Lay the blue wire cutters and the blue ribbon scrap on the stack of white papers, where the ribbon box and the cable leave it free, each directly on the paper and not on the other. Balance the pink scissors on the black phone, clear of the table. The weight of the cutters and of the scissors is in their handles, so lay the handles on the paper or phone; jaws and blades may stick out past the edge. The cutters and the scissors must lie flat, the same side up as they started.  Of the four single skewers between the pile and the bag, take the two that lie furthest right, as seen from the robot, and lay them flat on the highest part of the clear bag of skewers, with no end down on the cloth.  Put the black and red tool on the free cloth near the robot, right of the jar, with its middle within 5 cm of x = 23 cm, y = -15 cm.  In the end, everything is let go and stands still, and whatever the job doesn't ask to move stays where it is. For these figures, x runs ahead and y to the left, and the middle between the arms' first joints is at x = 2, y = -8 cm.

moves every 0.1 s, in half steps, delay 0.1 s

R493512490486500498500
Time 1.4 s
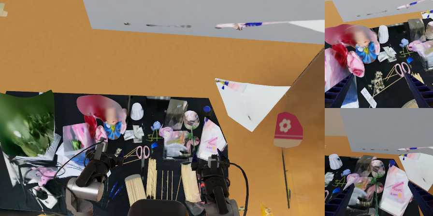C561 R551782351491529595599499510104e568773222 L442782352517558580597502477103e424778247

R487522478473500495500
R474524466462498494490
R470536457451498495490
R463536456446500495487
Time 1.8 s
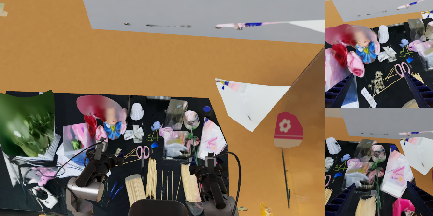C561 R547791342493559580599498510093e569774232 L442782352517558580597502477103e424778247

R462540454446500495492e505502606
R457544454448502499486e500494605
R462556450445504498490
R453564445445508500481
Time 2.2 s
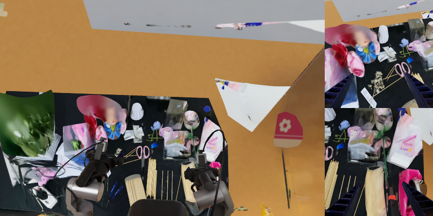C561 R540800332495583555600500508078e571772250 L442782352517558580597502477103e424778247

R448568443445512502486e573432613
R455576444450516498476e555438598
R457582443454522496483
R446584440457526499474
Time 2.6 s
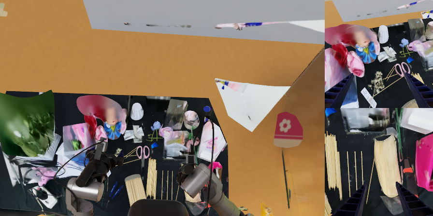C561 R527817318498598518599504491045e573765267 L442782352517558580597502477103e424778247

R446582444460528500482e453506527
R462562459470520499483e470500521
R475542472481514498492
R489520486493508499500
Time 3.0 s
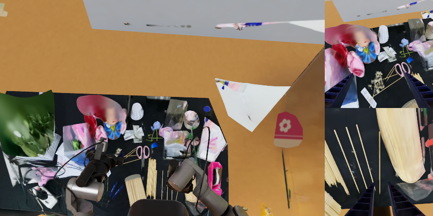C561 R520828311500600500597500477025e567766271 L442782352517558580597502477103e424778247

R496508495
Re505494506
Re505494506
hold
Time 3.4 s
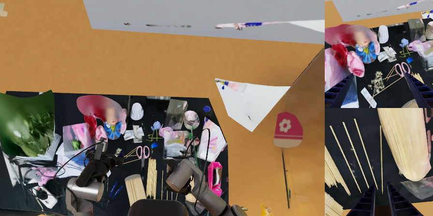C561 R519829310500600500597500476024e566766271 L442782352517558580597502477103e424778247

hold
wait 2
R504518505500500500494
R506538508500500500494
R508550507497500499494
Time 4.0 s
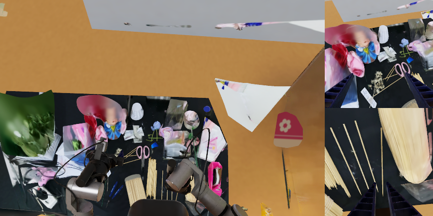C561 R520832312499600500597501476019e567765272 L442782352517558580597502477103e424778247

R509552505e511488513
R505542502e513486514
R508534503
R500522500
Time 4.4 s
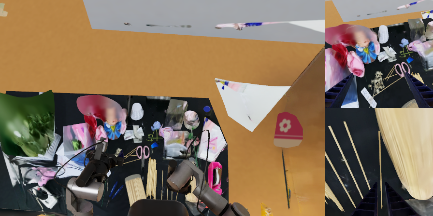C561 R521841313499600499597500476016e568765273 L442782352517558580597502477103e424778247

R500512500
R500506500500500500483
R501504497500500500483e507494505
R501500497500500500494
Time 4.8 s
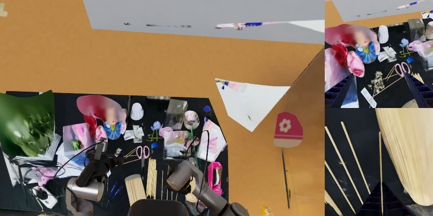C561 R521842313499600499597500476001e567765273 L442782352517558580597502477103e424778247

hold
hold
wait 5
R500478500
R500454500
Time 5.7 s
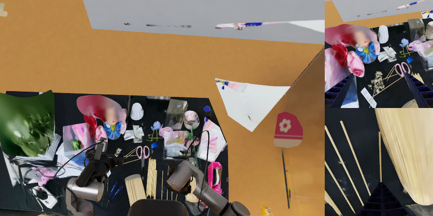C561 R521840311500600498597500476001e570762274 L442782352517558580597502477103e424778247

R513436518503490501499
R530430530503480501499
R557458548502468499499e547444537
R572486556503458501499e548440534
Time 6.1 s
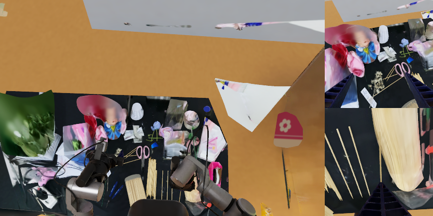C561 R526830316499600498600501491001e574758277 L442782352517558580597502477103e424778247

R569500546503468496499
R544502530499480498499
R517500516500490500499
R509500509
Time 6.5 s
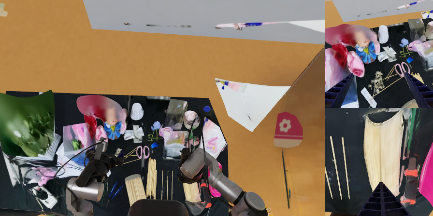C561 R537830323500600499600500508001e579752281 L442782352517558580597502477103e424778247

hold
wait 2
R499510503
R499520503
R500520500
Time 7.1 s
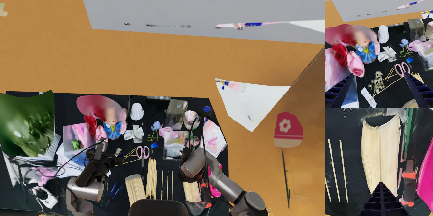C561 R537832324500600500600500508001e579752281 L442782352517558580597502477103e424778247

R501516497
R500508500500500500514
R500504500498500501508
R500502500498500501505
